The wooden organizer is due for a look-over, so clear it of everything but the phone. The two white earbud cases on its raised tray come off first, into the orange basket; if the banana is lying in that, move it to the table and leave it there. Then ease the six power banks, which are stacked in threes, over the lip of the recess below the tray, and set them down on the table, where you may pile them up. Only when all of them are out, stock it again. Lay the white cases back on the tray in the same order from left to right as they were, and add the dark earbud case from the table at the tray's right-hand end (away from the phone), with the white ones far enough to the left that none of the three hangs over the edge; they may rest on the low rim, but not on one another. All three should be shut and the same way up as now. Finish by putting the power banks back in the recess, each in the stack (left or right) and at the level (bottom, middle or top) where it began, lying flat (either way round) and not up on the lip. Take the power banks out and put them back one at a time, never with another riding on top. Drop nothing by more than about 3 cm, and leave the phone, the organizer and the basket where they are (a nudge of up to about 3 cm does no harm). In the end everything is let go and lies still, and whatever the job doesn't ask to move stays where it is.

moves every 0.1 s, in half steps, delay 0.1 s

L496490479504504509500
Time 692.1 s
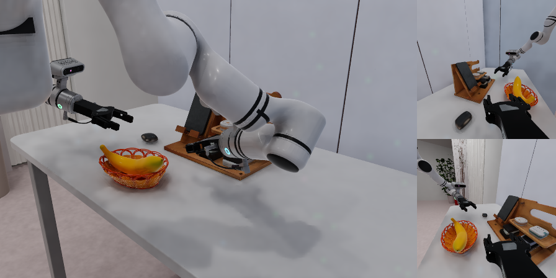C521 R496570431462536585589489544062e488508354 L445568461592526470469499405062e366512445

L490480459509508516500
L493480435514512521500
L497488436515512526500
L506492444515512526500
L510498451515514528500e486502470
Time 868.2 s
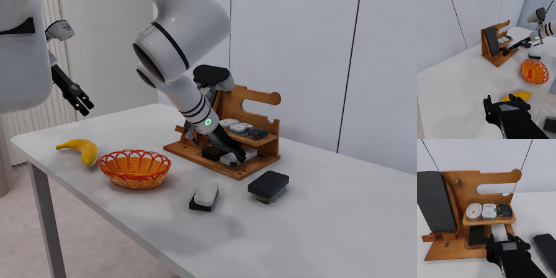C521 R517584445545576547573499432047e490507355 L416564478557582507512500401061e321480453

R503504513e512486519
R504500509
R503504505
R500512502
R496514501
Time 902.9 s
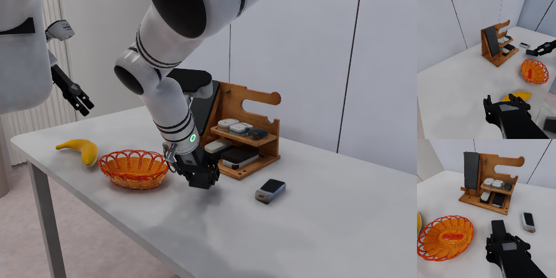C521 R496581410521581556594500466045e501493319 L416564478557582507512500401061e321480453

R487474579504518501490
R488476577502516500490
R490478578502518500490
R488478577502518500490e464538582
R484484574502516500490e459534579
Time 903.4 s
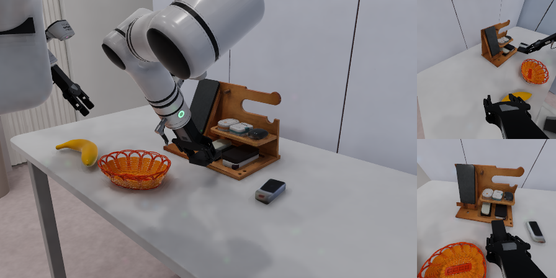C521 R496575429532580551585499448045e496504339 L416564478557582507512500401061e321480453

R484490566502514500490
R486490558502512500490
R492488549502510500490
R492490535502506500490
R494496527502506498490
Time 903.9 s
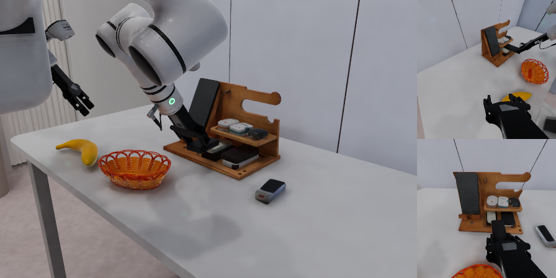C521 R494574440536580547580500439045e489508353 L416564478557582507512500401061e321480453

R499500524502506498490e501490533
R499500524e507486532
R502498521502502498490
R504498517
R498498518502502500490
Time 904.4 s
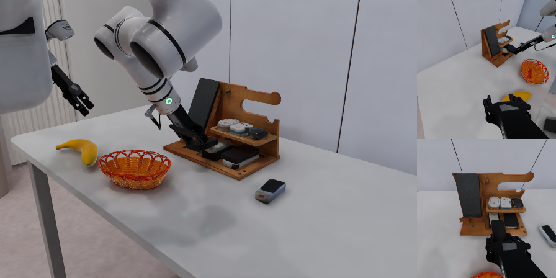C521 R493576445538580546577500436045e488507360 L416564478557582507512500401061e321480453

R500496518502504500490e504486528
R498498518e508484530
R503494513
R505494507
R503496503
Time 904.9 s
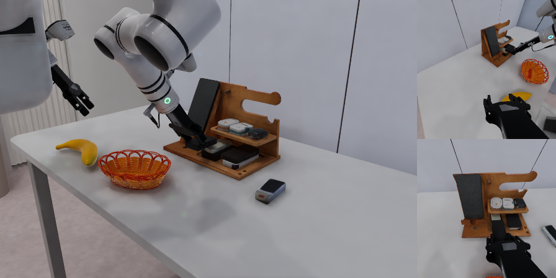C521 R492576447539580545575501434045e488505364 L416564478557582507512500401061e321480453

R503496503
R505496503
R505496503
R503496503
R501496504
R502498502
hold
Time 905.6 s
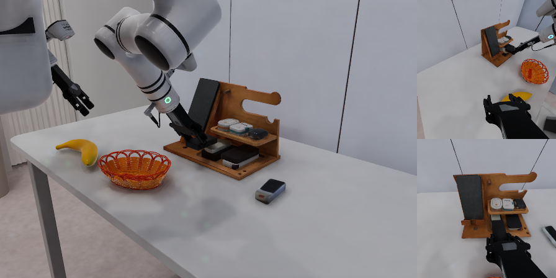C521 R493576447539580546575501434045e488505364 L416564478557582507512500401061e321480453

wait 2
R514510513
R526522524498500498490
R526514530
R516504532
R513498527e511478525
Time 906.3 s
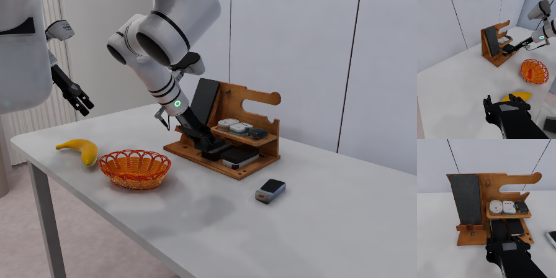C521 R499578453540580545575499434045e489503367 L416564478557582507512500401061e321480453

R505500515e512480519
R510498512
R512500513
R510500512
R508498512
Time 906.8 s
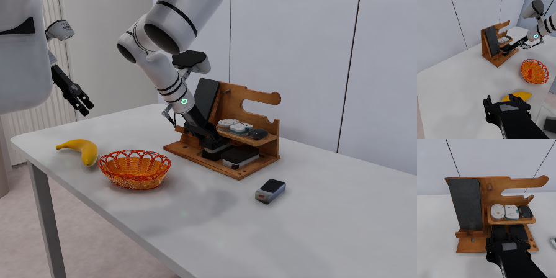C521 R501578456540580545575499434045e490500371 L416564478557582507512500401061e321480453

R506500509e509484514
R507500508e509482514
R505500505
R503504503
R500506502
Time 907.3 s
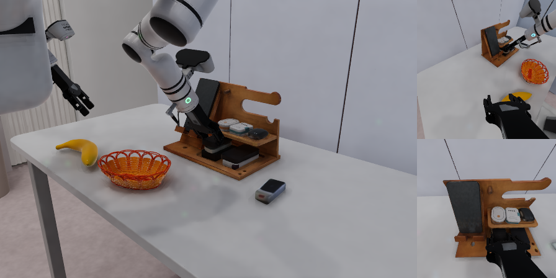C521 R503578458540580545575500434045e491498373 L416564478557582507512500401061e321480453

R496506501
R492504500500500502516
R494502501500500502516e503494507
R494502501500500502512e503492507
hold
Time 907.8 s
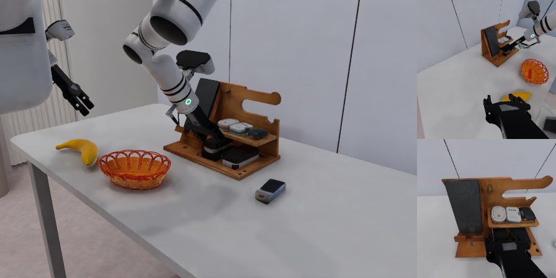C521 R503579458540580545575500434059e491497373 L416564478557582507512500401061e321480453

hold
hold
hold
hold
hold
hold
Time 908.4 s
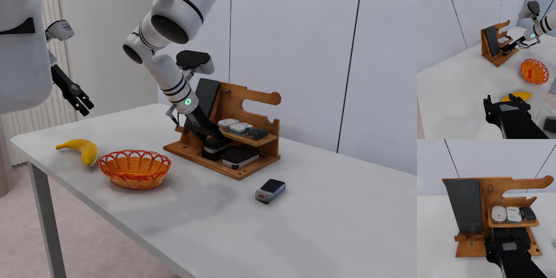C521 R502579458539580545575500434059e492497373 L416564478557582507512500401061e321480453

hold
R497494495
R495486493
R491478486
R488474481
R485466472
R487458465
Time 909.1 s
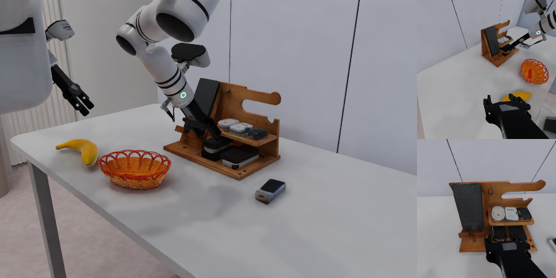C521 R499574455539580546575500434059e494496371 L416564478557582507512500401061e321480453

R511476449500498498500
R530496437
R540504435500500498500
R539504441500498498496
R540508437500496498500
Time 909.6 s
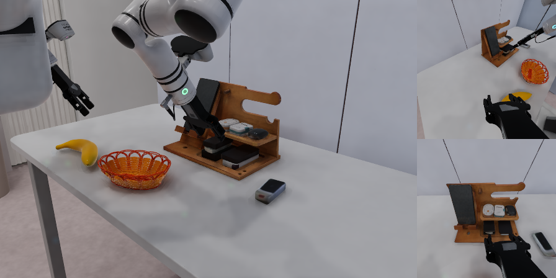C521 R503570441538579547577501437058e502495358 L416564478557582507512500401061e321480453

R542508437
R542508437500498498500
R540508437502496498500
R540508435e509488418
R540508435500498498500e505486419
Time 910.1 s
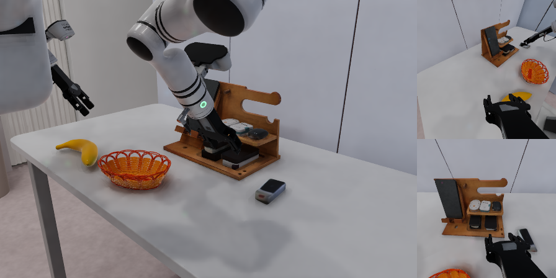C521 R512572426537578550580500440056e507492340 L416564478557582507512500401061e321480453

R539508435502496498500
R539510435
R538508439500498498500
R530506447500496498500
R527506452
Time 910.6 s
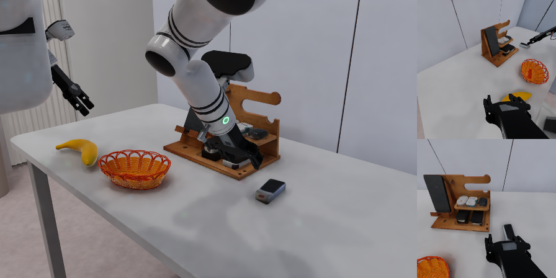C521 R520574413536577552582501442056e508487325 L416564478557582507512500401061e321480453

R522504462
R516502473500498498500
R512502480
R512502482
R512500484
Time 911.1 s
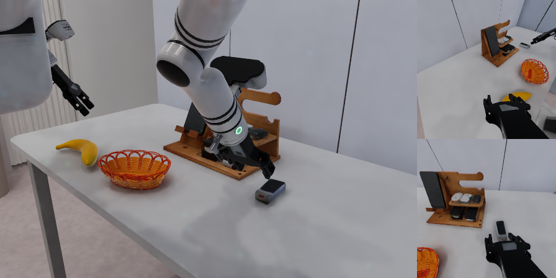C521 R524575405536577553583500444056e507483317 L416564478557582507512500401061e321480453

R511500486
R509500488
R508500490
R508500490500498498500
R508500490
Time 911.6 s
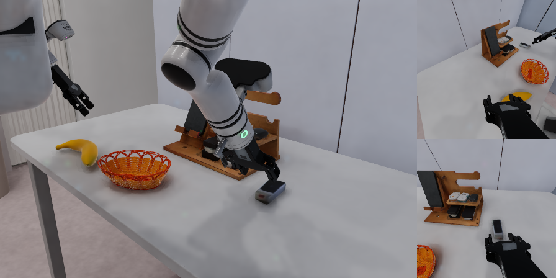C521 R525575402536577553583500444056e507482314 L416564478557582507512500401061e321480453

R506500493
hold
hold
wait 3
R510518512
R517536524
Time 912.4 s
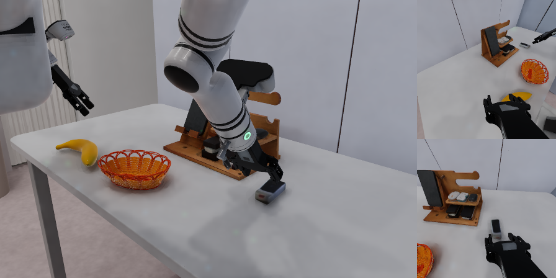C521 R528577401537577553583499444056e506482314 L416564478557582507512500401061e321480453

R505526524
R499524524
R506528522
R504526521
R500520520502496502500
